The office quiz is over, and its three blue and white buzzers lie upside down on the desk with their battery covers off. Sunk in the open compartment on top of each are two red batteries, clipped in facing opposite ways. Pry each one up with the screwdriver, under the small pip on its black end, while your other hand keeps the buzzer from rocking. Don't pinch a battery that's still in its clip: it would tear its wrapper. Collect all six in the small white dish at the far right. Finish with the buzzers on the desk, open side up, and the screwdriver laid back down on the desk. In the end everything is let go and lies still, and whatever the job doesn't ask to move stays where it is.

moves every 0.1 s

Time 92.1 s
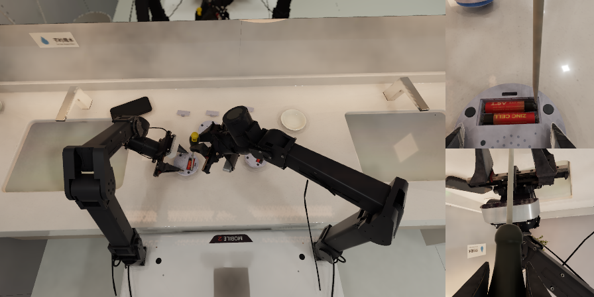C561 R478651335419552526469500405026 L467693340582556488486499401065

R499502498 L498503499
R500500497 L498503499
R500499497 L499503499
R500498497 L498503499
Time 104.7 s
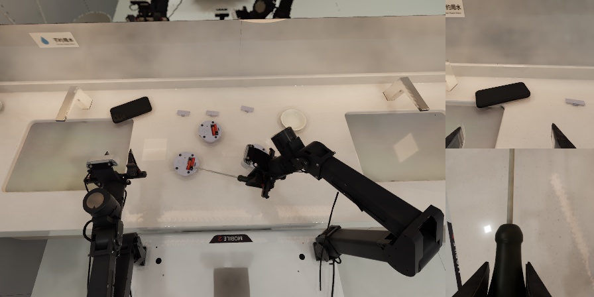C561 R519682317438578498517517597026 L422659335490506599599494510065

R513543486522470497490 L514488499505509500500
R508543491516479498490 L514488499505509500500
R503537497508489499490 L512490499503507500500
R500531501503495500490 L508494500502505500500
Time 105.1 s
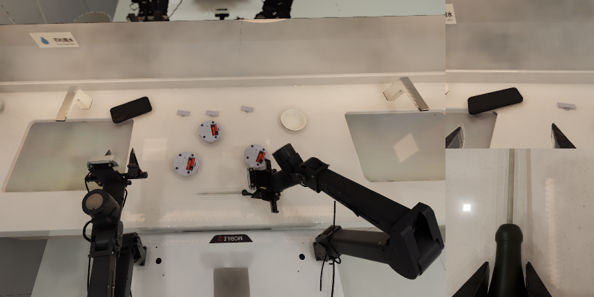C561 R523698313440580497494499600026 L425657335495503600600494505065

R499521502 L504496500501503500500
R500514500 L503498500
R500507499
R500504498
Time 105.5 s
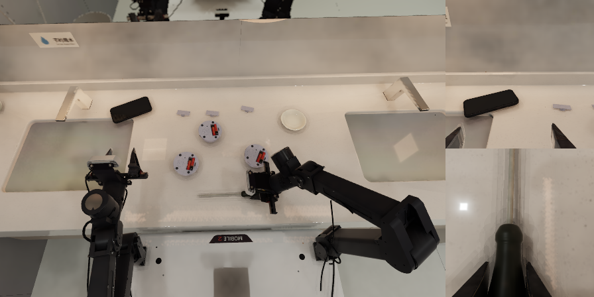C561 R523702314439580498493497600026 L426656335498502600600494503065

R500502498
R500502497
R500503497
R500502497
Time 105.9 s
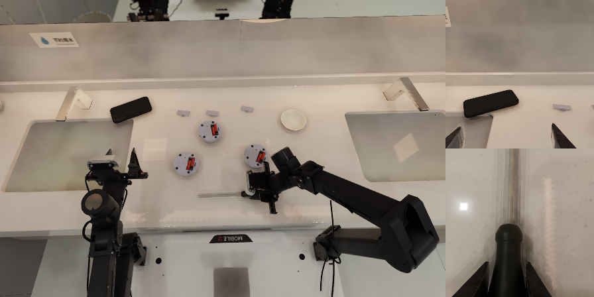C561 R523702314440580498493498600026 L426656335498502600600494503065

R500501498
R500501498
R500501498
hold
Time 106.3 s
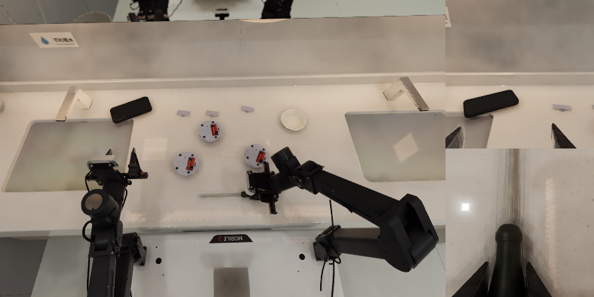C561 R522702314439579497493499600026 L426656335498502600600494503065

hold
R501500499500500499514
R501500499500500499512
R501501499500500499510
hold
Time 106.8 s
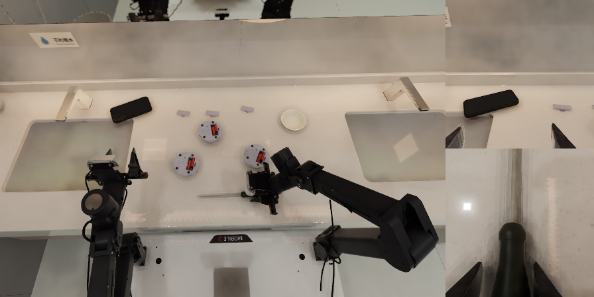C561 R523703313440580496493500600037 L426656335498502600600494503065

hold
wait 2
R500491501
R500482501
R499464503499505500500
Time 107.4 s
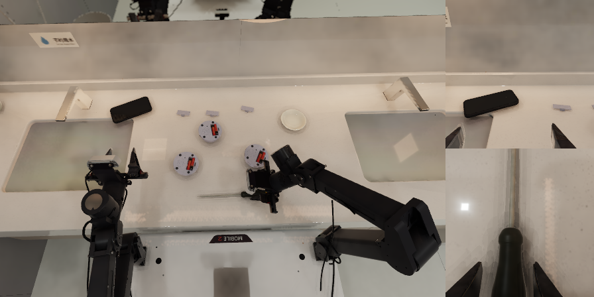C561 R522697314439580498493498600037 L426656335498502600600494503065

R500453503497509500500
R486465509494523499500
R473485513490536498500
R465497519489544499500
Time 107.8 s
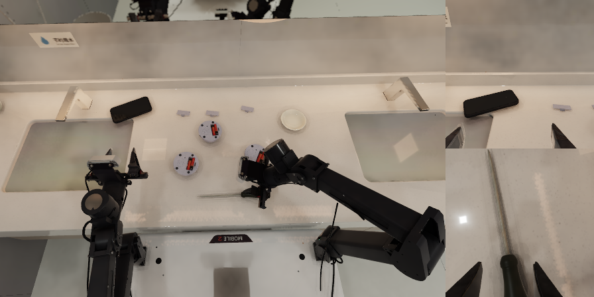C561 R515687317443581509521504598037 L426656335498502600600494503065

R462496525490547500500
R461496526491548501500
R462497525492548501500
R479498517495532501483
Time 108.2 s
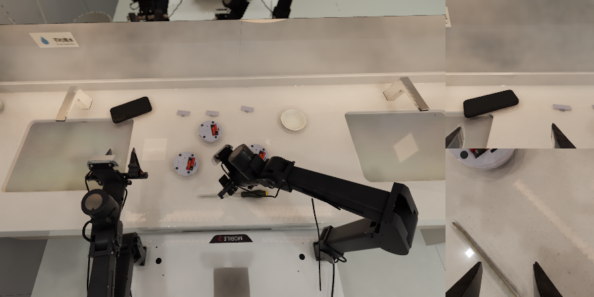C561 R499686324455585528568512573034 L426656335498502600600494503065

R495498510498516501483
R502499505500506500491
R501499504
R501499503
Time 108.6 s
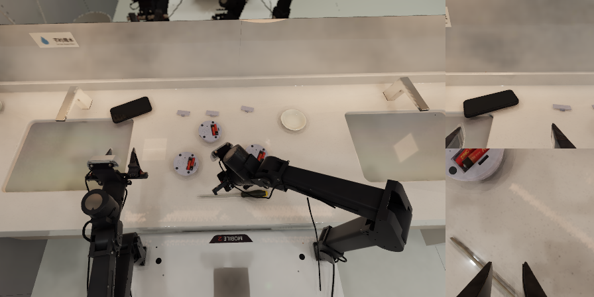C561 R499686325457585531574513566021 L426656335498502600600494503065

R501499503
R486499509497517499500
R470498516494532499500
R464499518492541500500
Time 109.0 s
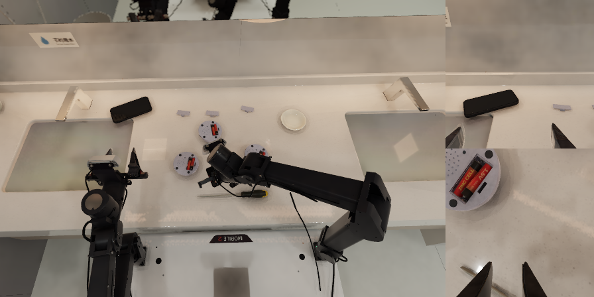C561 R490685329467587537587514547021 L426656335498502600600494503065

R467501518491545500500
R463504521491545499500
R458508522491543498500
R469511517494529498500
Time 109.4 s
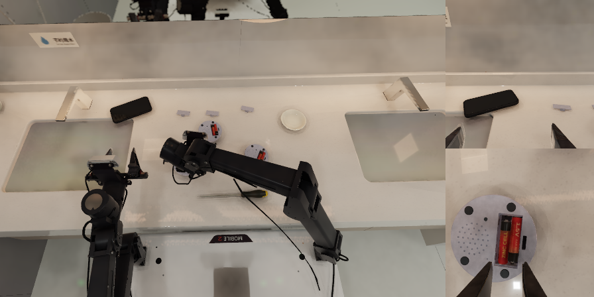C561 R471687338487591540599515496021 L426656335498502600600494503065

R482512510497515497500
R494505505499506498500
R501501502
R503499500
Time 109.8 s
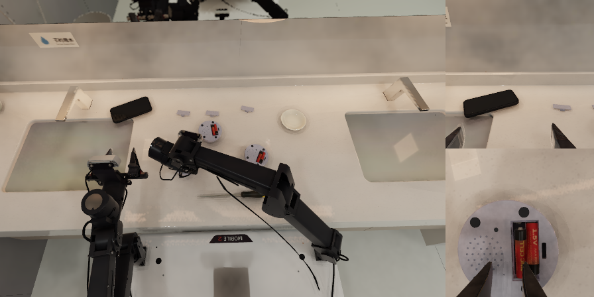C561 R467690339492592539598514487021 L426656335498502600600494503065

R502498501
R502499501
R502500500
hold
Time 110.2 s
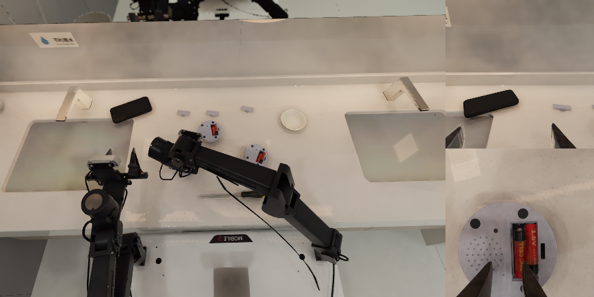C561 R468690340493592539598513486021 L426656335498502600600494503065

hold
hold
R503502507497498501500
R506505514494497503500
R507507519491496504500
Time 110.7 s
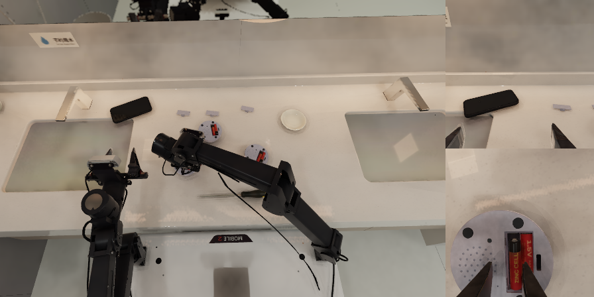C561 R470692343492593535598513487021 L426656335498502600600494503065

R506506520490495505500
R501506511493495505500
R498510503496496503500
R495507499498497502500
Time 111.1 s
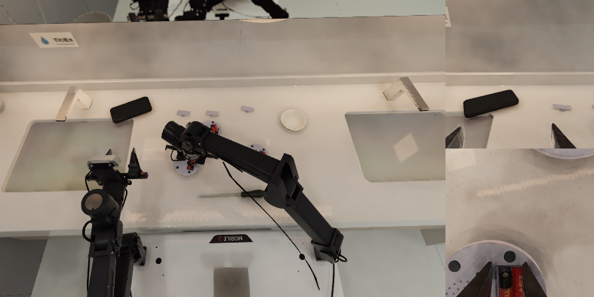C561 R471695348489595528598515488021 L426656335498502600600494503065

R495502499499498502500
R497501498
R497501498
R497501498499499502486
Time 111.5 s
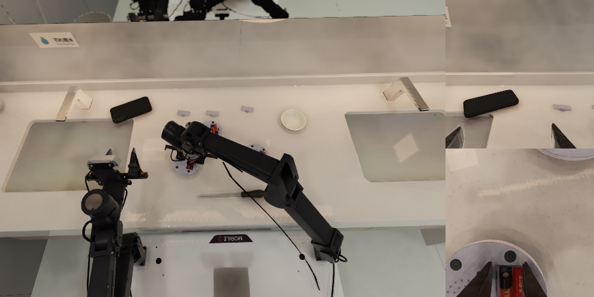C561 R471695348488595528598516489018 L426656335498502600600494503065

R497501498499499502486
R498501497498499501493
R498499497
hold
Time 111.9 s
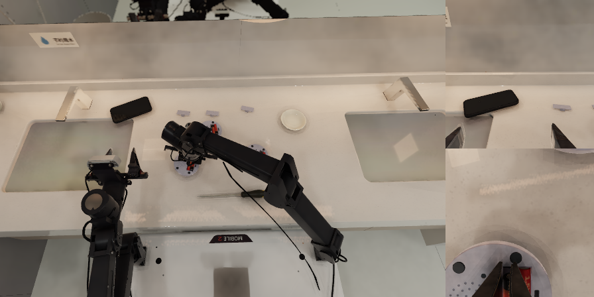C561 R470695347487596526598517489006 L426656335498502600600494503065

hold
hold
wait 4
R500500501501500500506
R500500501501500500506
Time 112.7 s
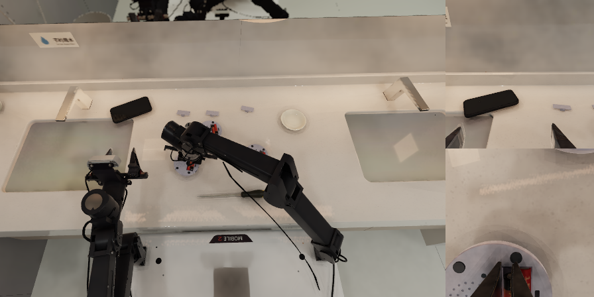C561 R470695347487596526598517489009 L426656335498502600600494503065

hold
hold
hold
hold
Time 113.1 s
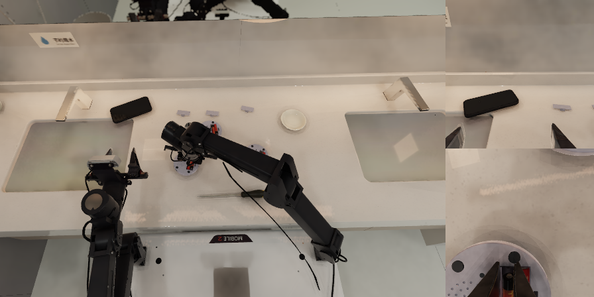C561 R470695347487595527598517489010 L426656335498502600600494503065

R500497499
R500494499
R500489499
R501486499
